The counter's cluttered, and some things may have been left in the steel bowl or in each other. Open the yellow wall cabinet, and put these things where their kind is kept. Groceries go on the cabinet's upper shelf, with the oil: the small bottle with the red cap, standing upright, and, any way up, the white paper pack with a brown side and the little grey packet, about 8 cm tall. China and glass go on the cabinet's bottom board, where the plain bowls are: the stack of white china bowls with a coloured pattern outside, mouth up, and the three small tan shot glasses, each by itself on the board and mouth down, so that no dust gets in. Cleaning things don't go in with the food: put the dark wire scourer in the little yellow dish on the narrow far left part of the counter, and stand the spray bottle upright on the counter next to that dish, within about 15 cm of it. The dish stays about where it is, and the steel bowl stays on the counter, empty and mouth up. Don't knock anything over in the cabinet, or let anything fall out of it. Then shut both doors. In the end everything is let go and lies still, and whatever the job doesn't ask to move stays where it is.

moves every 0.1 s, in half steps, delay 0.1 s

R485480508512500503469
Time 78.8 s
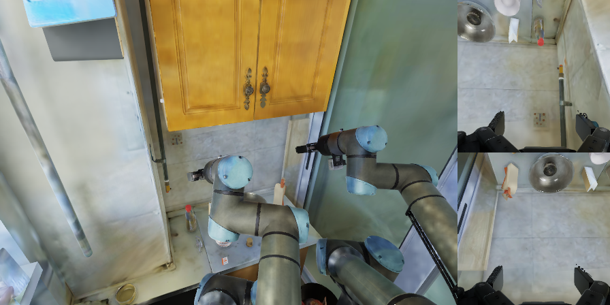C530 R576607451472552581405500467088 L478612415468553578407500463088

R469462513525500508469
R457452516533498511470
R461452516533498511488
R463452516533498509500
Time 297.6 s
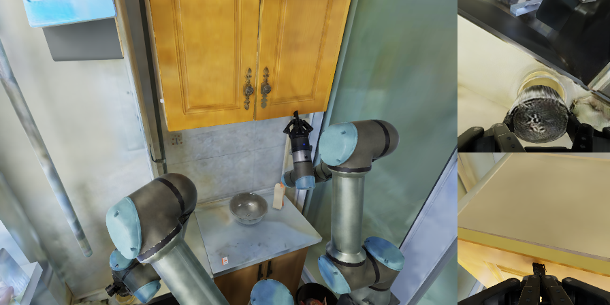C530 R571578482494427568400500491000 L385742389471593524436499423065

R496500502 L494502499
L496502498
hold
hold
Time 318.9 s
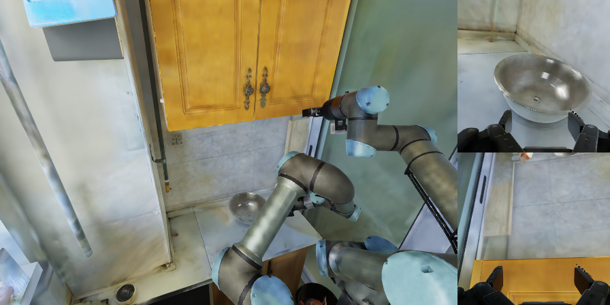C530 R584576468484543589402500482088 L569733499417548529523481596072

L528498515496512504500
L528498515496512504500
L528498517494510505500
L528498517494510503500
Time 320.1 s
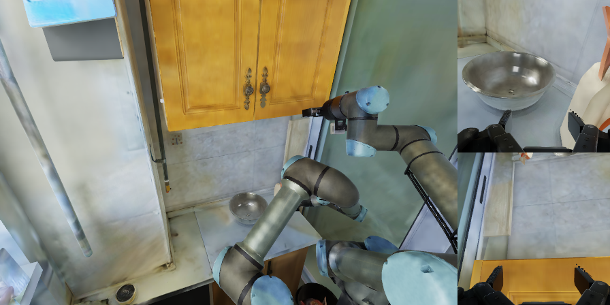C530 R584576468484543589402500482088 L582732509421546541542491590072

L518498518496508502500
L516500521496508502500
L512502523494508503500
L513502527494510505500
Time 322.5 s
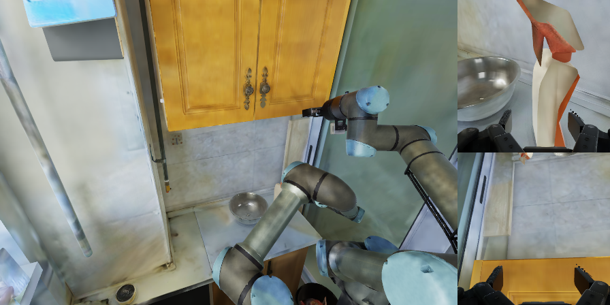C530 R584576468484543589402500482088 L589735523427546550558504581072

L496504504
L494504505498502502500
L494504505
L496504504
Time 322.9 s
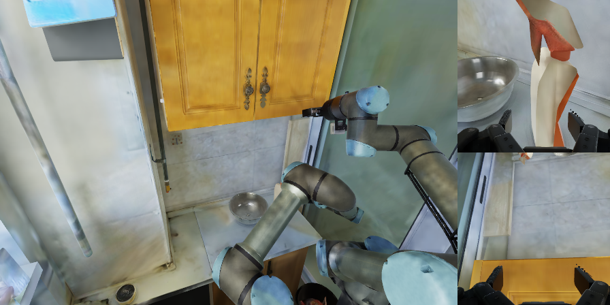C530 R584576468484543589402500482088 L589736524427545551559505580072

L496504502498502500500
L496502502
L496502500
hold
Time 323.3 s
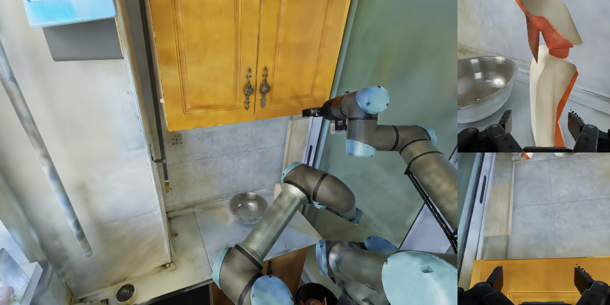C530 R584576468484543589402500482088 L588736524427546552560506580072

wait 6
L493504507500498500500
L483510516
L481514516500496500500
L479518516
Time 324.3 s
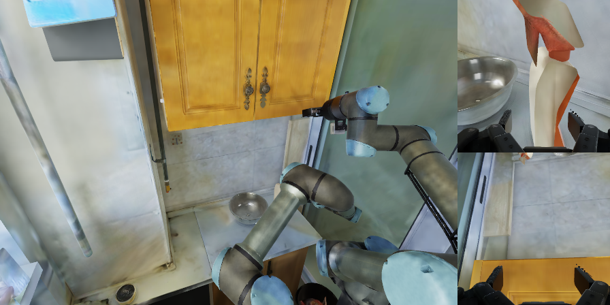C530 R584576468484543589402500482088 L586737526427546551559505580072

L479516516500496500500
L479518514500496500500
L481516514
L481520514500496502500
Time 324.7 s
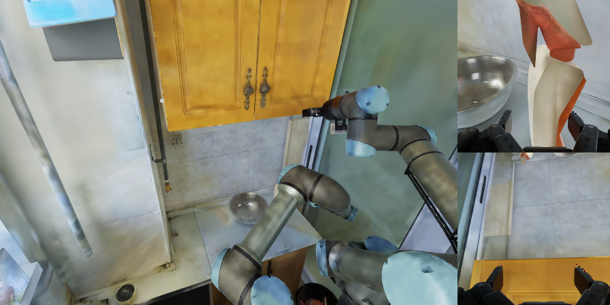C530 R584576468484543589402500482088 L583739529426546549557505582072

L481518516
L481518516500496502500
L479518516500496500500
L479516514
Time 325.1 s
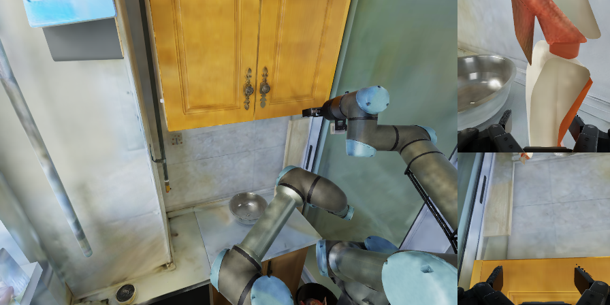C530 R584576468484543589402500482088 L580741532425545548556505583072

L487512507500498500460
L496508502500498500460
L500506500500498500460
L500504498500500500460
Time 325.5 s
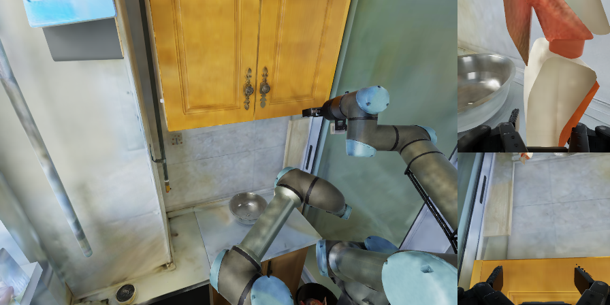C530 R584576468484543589402500482088 L578742534424545546554505584046

L498506498498500500463
L498504498498500500466
L500504498498500500467
L498504498500500502467
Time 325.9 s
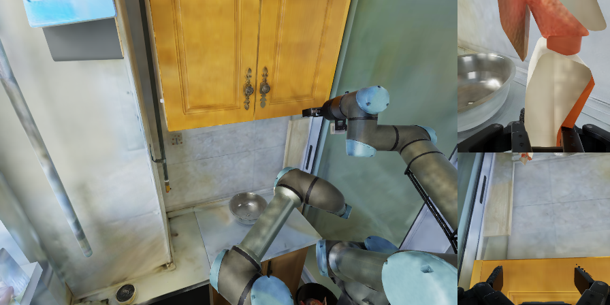C530 R584576468484543589402500482088 L578743534424546546554505584034

L498504498
L500504498
L500504498
L500504498
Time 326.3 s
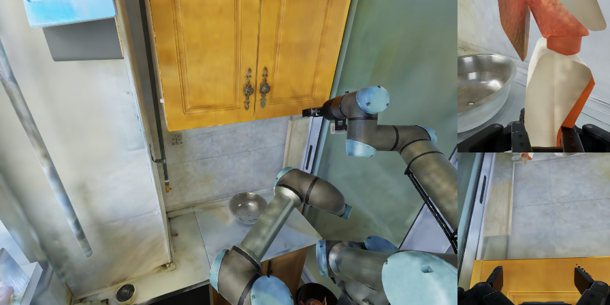C530 R584576468484543589402500482088 L578743534424545546554506584034

L499490506
L495476515
L490454525
L489440529
L488424537
L484414544
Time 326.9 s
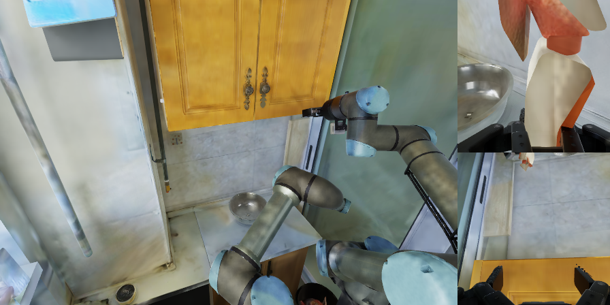C530 R584576468484543589402500482088 L576735538424545546554506584033

L489440531
L495474513
hold
hold
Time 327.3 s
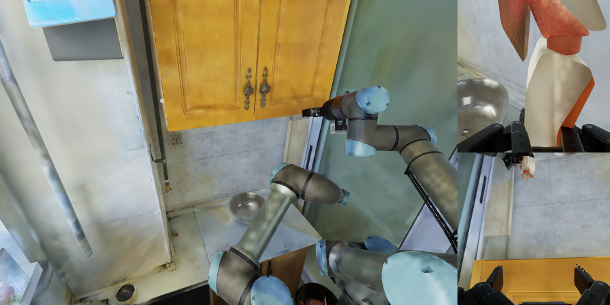C530 R584576468484543589402500482088 L574726542424545546554506584033

L489478493500506500490
L476458484502512502490
L472456483502512502490
L472472485502508502490
L475484486
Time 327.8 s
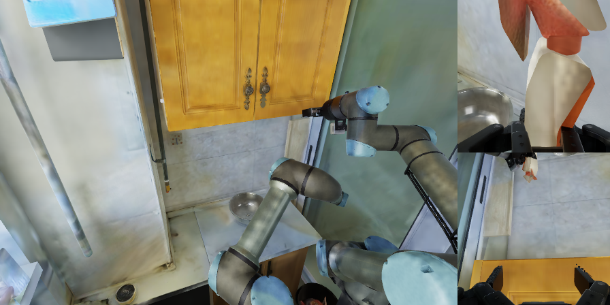C530 R584576468484543589402500482088 L571720540426544551559506581033

L474484484500504502490
L475482486500504502490
L475482486500506502490
L475482486
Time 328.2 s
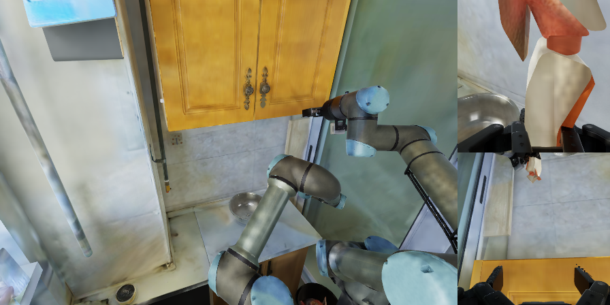C530 R584576468484543589402500482088 L566718537427544553561506579033

L483488492
L483490490500504500490
L479492488
L472490483500504500490
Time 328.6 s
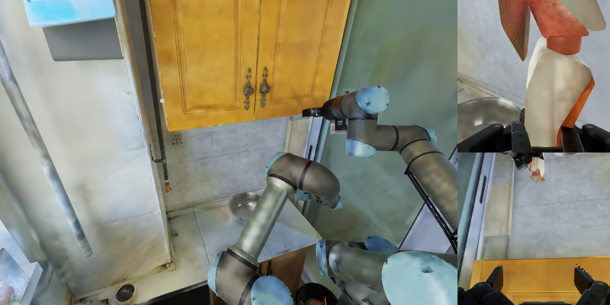C530 R584576468484543589402500482088 L563716535428544554563507578033

L472490485500504500490
L472488485
L472488485500504502490
L474488484
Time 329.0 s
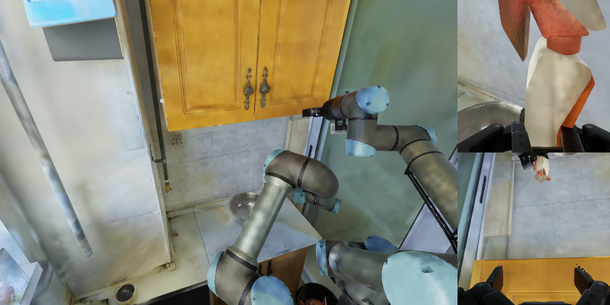C530 R584576468484543589402500482088 L558714532430544556565507576033

L479492486502504502490
L477492486
L474496484500504500490
L472494483
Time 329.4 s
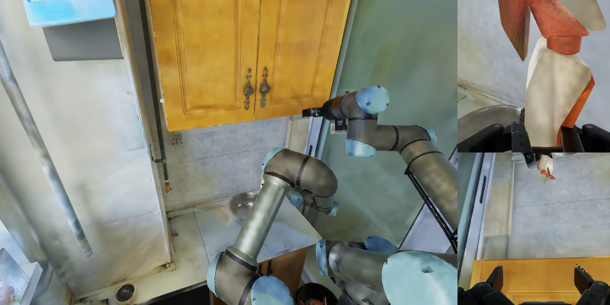C530 R584576468484543589402500482088 L554713529431543558566507575033

L474496482500504500490
L472496483
L472496483500504500490
L472494483
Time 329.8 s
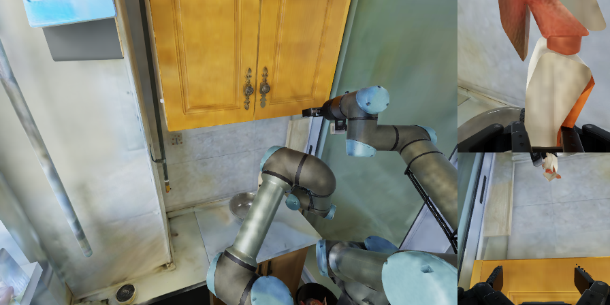C530 R584576468484543589402500482088 L549712525432543559568507573033

L479496486
L477498486500502500490
L476500484500504500490
L472498483
